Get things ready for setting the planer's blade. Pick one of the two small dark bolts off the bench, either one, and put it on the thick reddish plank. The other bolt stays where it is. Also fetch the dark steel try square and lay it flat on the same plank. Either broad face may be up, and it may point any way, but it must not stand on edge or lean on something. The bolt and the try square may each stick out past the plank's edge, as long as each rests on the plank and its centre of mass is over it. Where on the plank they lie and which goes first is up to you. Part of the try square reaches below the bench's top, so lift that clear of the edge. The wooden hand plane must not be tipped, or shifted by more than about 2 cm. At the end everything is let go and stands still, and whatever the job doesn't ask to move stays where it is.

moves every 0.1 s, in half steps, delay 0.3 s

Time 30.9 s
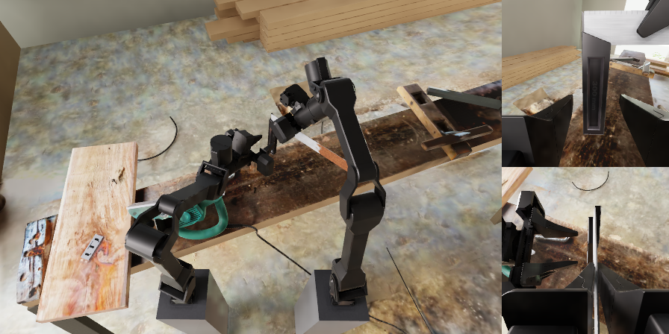C557 R522675393454583531572515568001 L511690395571517569571491430047

L507502507
L507502507
L507502507
L509500505
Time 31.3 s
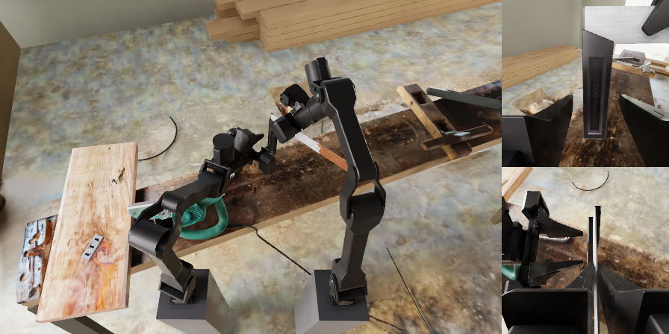C557 R522675393454583531572515568001 L512691396571517568570491429047

L507502507
L507502507
L507502507
L507502507
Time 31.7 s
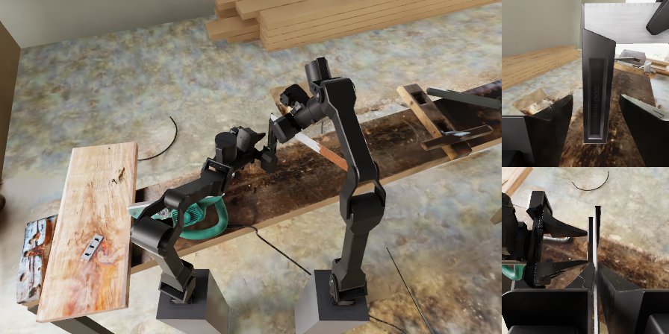C557 R522675393454583531572515568001 L514691397571517568570491429047

L507502507
L506500506
L503500503501500501460
L501500501501500501460
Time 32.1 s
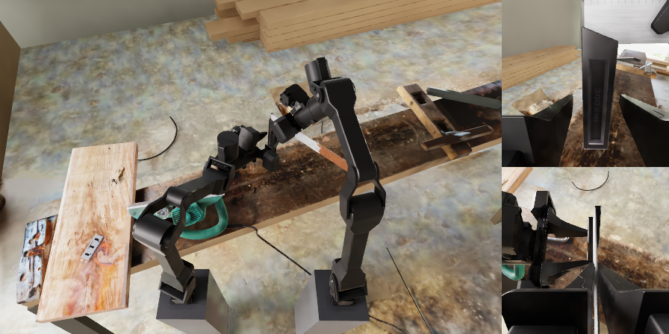C557 R522675393454583531572515568001 L515691399571517568570491429047

L500500500500498500467
L500500500500500500476
L501502499500500500477
L500500500500500500477
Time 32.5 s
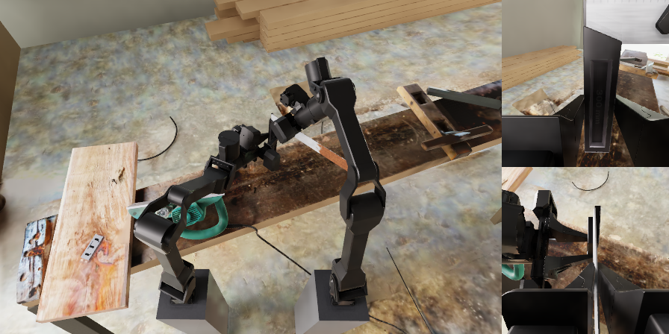C557 R522675393454583531572515568001 L515691399570517569571492430024

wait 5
R500500500500500500540
R500500500500500500540
R500500500500500500535
R500502500500500500514 L500496500
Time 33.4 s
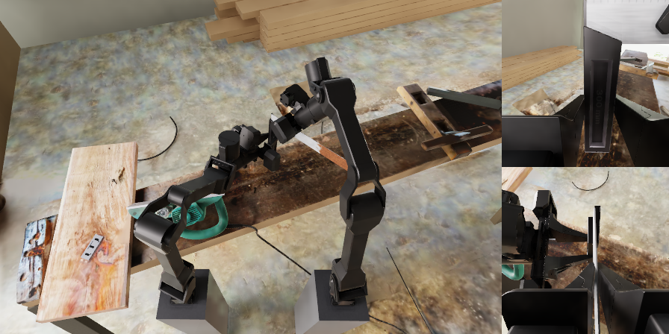C557 R522675393454583531572515568009 L515691399570517569571491430024

L499496501
L499496501
hold
hold
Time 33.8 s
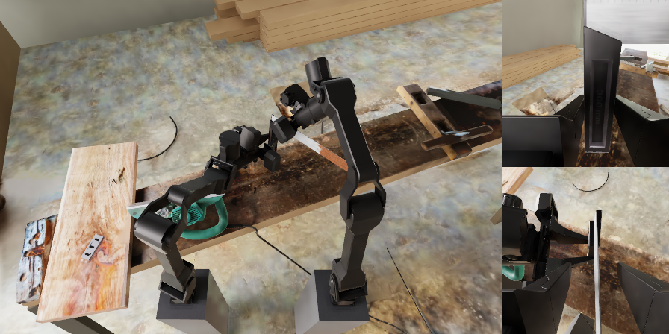C557 R522674393454583531572515568045 L515692399570518569571491430024

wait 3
R513482496504504501500
R548442482516514504500
R586398463528524508500
R599380443536530509500
R589394436534528508500
R556432451524520504500
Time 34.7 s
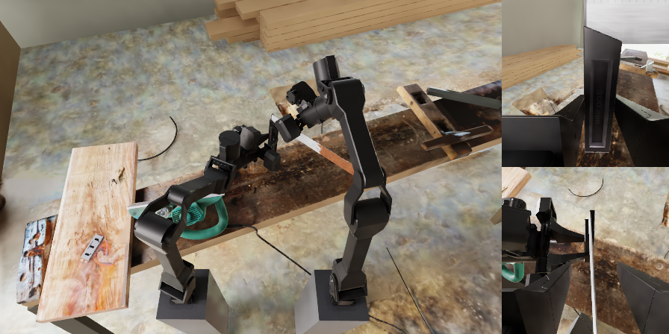C557 R531664390455578543577510563045 L515692399570518569571491430024

R524472478510508501500
R504496496
hold
hold
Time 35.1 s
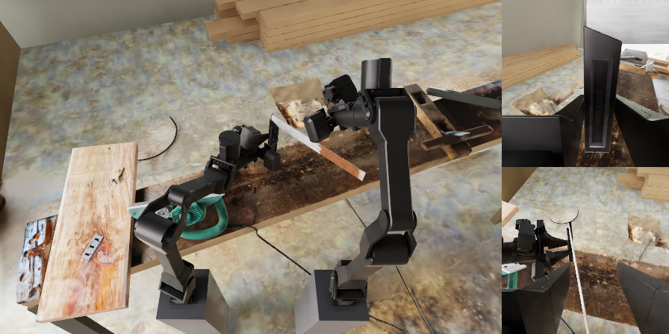C557 R543648381460567562585502553045 L515692399570518569571491430024

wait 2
L497502503499498501490
L485506513494494500490
L468512527489488500490
L450520541483482500490
